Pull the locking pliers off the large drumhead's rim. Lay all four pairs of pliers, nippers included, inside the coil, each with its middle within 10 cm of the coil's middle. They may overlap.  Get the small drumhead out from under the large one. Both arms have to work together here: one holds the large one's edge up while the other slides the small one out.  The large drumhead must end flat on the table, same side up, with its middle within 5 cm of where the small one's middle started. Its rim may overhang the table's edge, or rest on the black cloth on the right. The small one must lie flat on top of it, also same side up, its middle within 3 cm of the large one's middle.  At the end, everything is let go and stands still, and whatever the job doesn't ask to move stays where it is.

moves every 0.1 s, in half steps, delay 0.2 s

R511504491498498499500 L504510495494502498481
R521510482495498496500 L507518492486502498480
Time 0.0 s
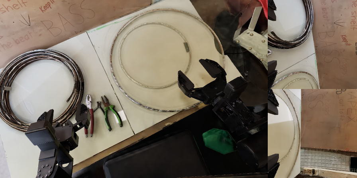C575 R547648319453526585588501548083e612624186 L440646279480555581597500523083e462639160

R545518464490496491500e563446487 L509532486474504496483
R561524448489492490500e583420483 L514542483466506493490e397490559
R582534434486492485500 L517568466450512492500e336454545
R592540425480490483500 L521584454434514489500e298418546
R599540423480490483500e556378470 L525600443424514488500e293398555
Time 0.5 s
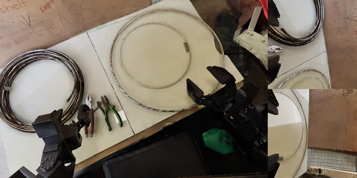C575 R556652310451534580585500552083e622612182 L443653277484567573598501520063e454639169

R601538423480492483500e552374481 L518616430415514489500e318390569
R601546417478490482500 L505612434426510495500e378414565
R601544417480490483500 L500582462454506498500
R599550423480492483500 L511548487480504498500
R594558423478492482500e520426509 L504530495492502499500e479480512
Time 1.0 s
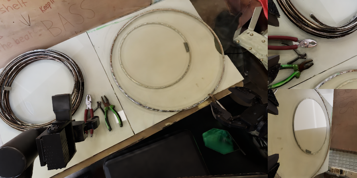C575 R581662288449555567579499561083e632584175 L450675266498596529600500510063e421622180

R578558435482492484500e525444519 L503514499e473470504
R563558441483492486500 L492504498
R541544459488494492500
R528532473493496496500 Le480476504
R511516487 Le480476504
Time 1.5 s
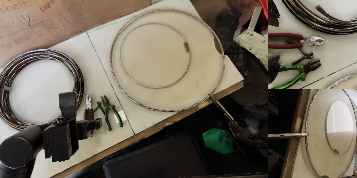C575 R599676273452569554575500566083e635572176 L450679265498597525600500509063e417618183

R504508495 L496498501
hold
hold
hold
hold
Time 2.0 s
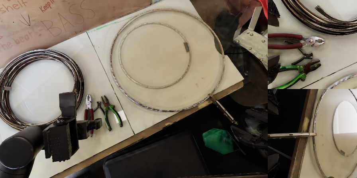C575 R600677272452570553574500567083e636572176 L450679265498597526600500509063e415616183

hold
hold
hold
hold
R497504503500500500460 L499506502
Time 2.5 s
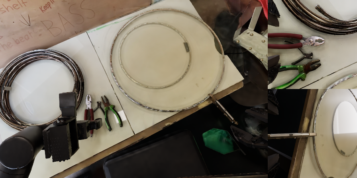C575 R600678271452570553574500567083e636573177 L450679265498597526600500509063e415616183

R496510507500498500460 L499510502
R490520518501498498464 L501520504
R486528525501498498477 L503530505e498498508
R478534529500498500493 L503536505e498498508
R478538529 L496534507
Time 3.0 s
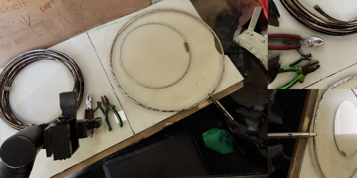C575 R598681274452571552573499568044e638577179 L450683267499597526600499509063e416617184

R479530525 L498528506
R481524519 L503520503
R487516513 L504514501
R493510508 L504512499
R499504504 L503508499
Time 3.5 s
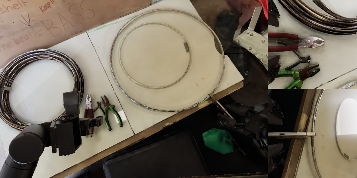C575 R593688280452571552573499569043e640585184 L449688269498597526600500509063e416617185

L503504497
L503502497
L503502497
L503502497
L503502499
hold
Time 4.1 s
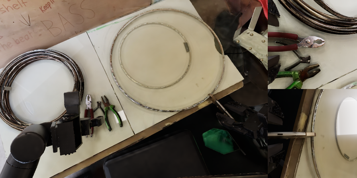C575 R593689280452571552573499569043e640586185 L449689268498597526600500509063e416618185

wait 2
R500500500500498500460 L500500500500500500460
R500500500500498500460 L500500500500500500460
R500500500500500500467 L500500500500500500460
R500500500500500500487 L500500500500500500460
R500500500500500500489 L500500500500500500460
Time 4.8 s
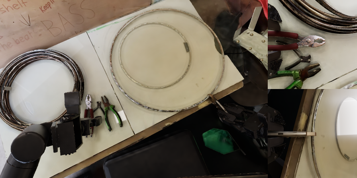C575 R593689280452571552573499569013e640586185 L450689268498597526600500509044e417618185

R500500500500500500489 L500500500500500500460
R500500500500500500489 L500498500
L500496500
R500500494 L497478501
R499500489 L492460504500498500490
R497500476 L475432517502494501490
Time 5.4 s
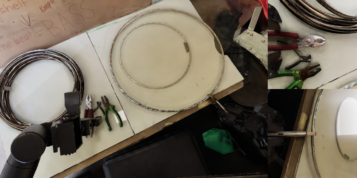C575 R593689280452571552572499569013e640586184 L450688268498597525600499509044e416617186

R495500465 L462416527502490501490
R495500458 L441410540504488501490
R493496462 L425412543504486501490e457430524
R493494475 L404430544503486503490e460428521
R493496483 L390450542503486503490
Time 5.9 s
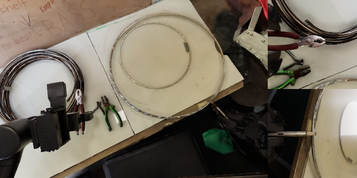C575 R593690272452571551573499569012e638583181 L440670273498597524599498517044e411609189

R496494494 L383474538501486503490
R494494500 L377484536501486503490
R495494503 L376492538502484501490
R495494503 L379494541502484501490e495478541
R495494503 L385508543502488501490e498480550
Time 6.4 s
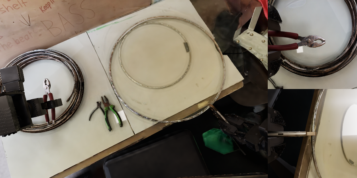C575 R593690269452571551573499569012e637581179 L411665281493597524596500528044e406600196

R494494504 L390520542502490501490
R497496503 L410544536502492501490
R497498503 L426558533502494501490
L451568522e507494532
L465568516e505496523
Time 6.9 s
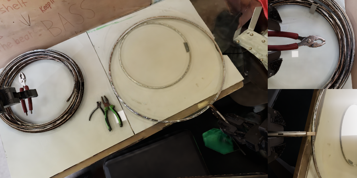C575 R592689269452571551573499569012e637581179 L386675290492597524594499535044e407598206

L481556506
L487542502
L498522506
L499514502
L499504504
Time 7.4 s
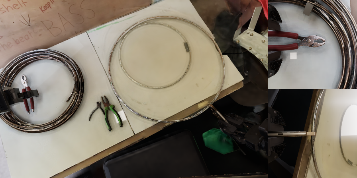C575 R592689270452571552573499569012e637581179 L382688292491597523593500536044e409599210

L499498504
L499498504
L499498504
L499496504
L499498504
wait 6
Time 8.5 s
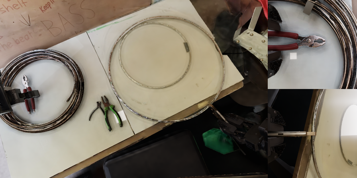C575 R592689270452571552573499569012e637581179 L382689292491597524593500536044e409599211

hold
L500498500500500500517
L500498500500500500517
L501488498500500500515
L501478496500500500508
L510454495501498498500
L519434494502498494500
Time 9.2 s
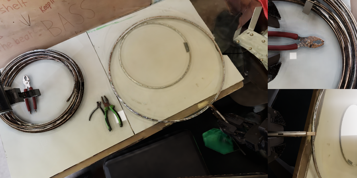C575 R592689270452571552573499569012e637581179 L382687292491597524593500536058e409599210

L546426494503498490500
L564428489502496488500
L594440490503496484500e488492460
L605452488502496486500e486492451
L616468481502498486500
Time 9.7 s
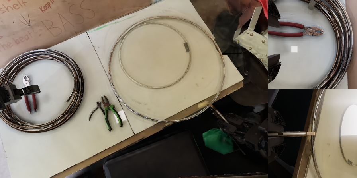C575 R592689270452571552573499569012e637581179 L393670292497596526592492539059e407597206

L624478481502498486500
L624488480501496485500
L630494481501498484500
L628500481502498486500
L628502481502496486500
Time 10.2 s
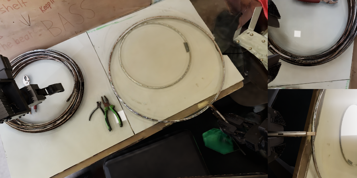C575 R592689270452571552573499569012e637581179 L427661289510595530588478542059e406599195

L631504479502496486500
L630504481502498486500
L634502483503498484500
L632502482501498484500
L635504481501498485500
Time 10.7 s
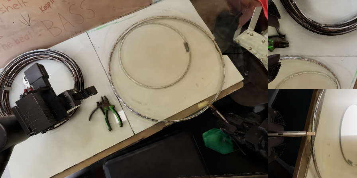C575 R592689270452571552573499569012e637581179 L459660287520592535582465545059e409607192

L635504481502498486500
L637504479503498484500
L635506481501498484500
L635510481501498484500
L635514481503498484500
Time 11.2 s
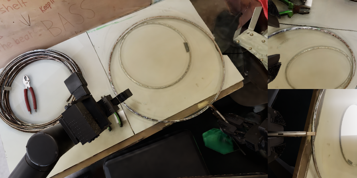C575 R592689270452571552573499569012e637581179 L492660284530587538576454547059e421621195

L635518479501498484500
L634522476501498484500
L633524478501496485500
L633526478501498485500e584542500
L635526479501498484500e585536496
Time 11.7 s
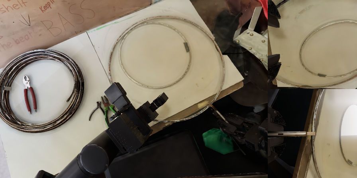C575 R592689270452571552573499569012e637581179 L525664282539581543567443547059e440636197

L631528478501498485500
L634526476501498485500
L633524478501496485500
L628528481501498485500
L623532483500498487500
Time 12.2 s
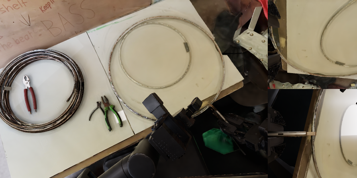C575 R592689270452571552573499569012e637581179 L558669279548574548557433548059e462643196

L602544491499498491500
L590550496500500494500
L556552501
L537548502
R503500497 L516536501
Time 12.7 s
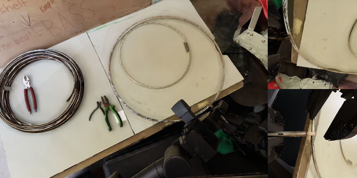C575 R592689270452571552573499569012e637581179 L582679279553569550551428547059e479645196

R506500494 L508522496
R513500487 L504510495e491498516
R519500481 L504504495e487498519
R527500475
R533502471 L499504497
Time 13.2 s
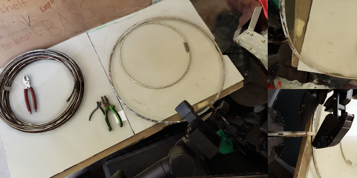C575 R593689268451570552572500569012e637580178 L585684280553569549550428548059e482644197

R532504473 L499506496
R533506471 L495504503
R530508474 L492504506e489498513
R527512475495502496490 L489504509e486498517
R521512482 L485504514
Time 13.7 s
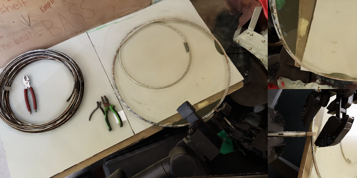C575 R597687264450569553572499569012e635577176 L587684277554569547551428548059e481644199

R517510487 L487502513
R505500497 L504500495
R504500499 L504500493
R504500499 L504500493
R505500497
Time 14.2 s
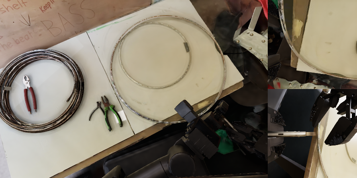C575 R599689261452571552573500569012e635576176 L584684279552570549551428548059e479644200

R503502497
hold
hold
hold
hold
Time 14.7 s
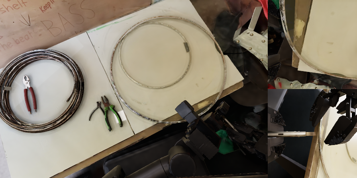C575 R600689261452571552573500569012e635576176 L584684279553569549551428548059e479644200

R500496500 L495496496499500497509
R500490500499500502490 L492492491497498495509
R492470506496500507490 L476472490496496494507
R486452512492502510490 L463452486494496494500
R465432524489500513490 L444428499497496497500
R449420534484500518490 L430414507497496501500
R422426546483498520490 L420418525505496504500
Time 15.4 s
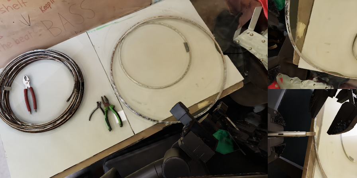C575 R597681263448571548574509566012e637572178 L577675276554570547548429552067e472644199

R406438549485496520490 L415430533510496508500
R390454548485496520490 L412454532513498511500
R383468548485498520490 L414464533518500510500
R376478544484498522490 L407482527517500512500
R374484543484498522490 L405486526519500513500
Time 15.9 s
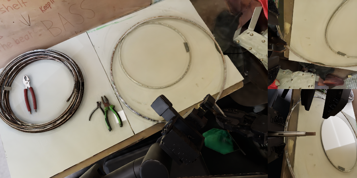C575 R577669273437568538571532562012e644572188 L558661282549569553551428548067e460643200

R372486538482498522490 L404490523517500514500
R374488539482498522490 L404490523515500513500
R374490539484498522490 L403490525513500511500
R376492538482498522490 L402492525513502511500
R389492531483498520490 L415498529511502510500
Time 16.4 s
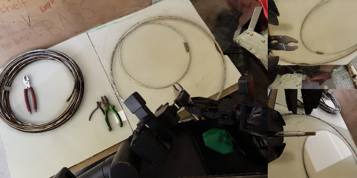C575 R543665285424558528563557553012e650595215 L532658288542566563559428536067e440636197

R405494528486498517490 L428504533507500511500e461474490
R431496519492500512490 L456516538504500508500e487490502
R454496512495500509490 L476524541
R476498503496498505490 L497528535
R492498499 L509522530
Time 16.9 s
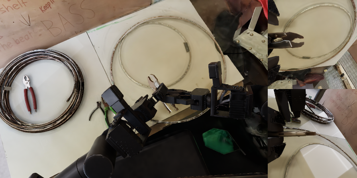C575 R522664291417550522554570546012e645609233 L517660296538565566564430532067e430630196

R497498497 L513514519
R497498497 L509510511
R497498497 L506504506
L504502501
hold
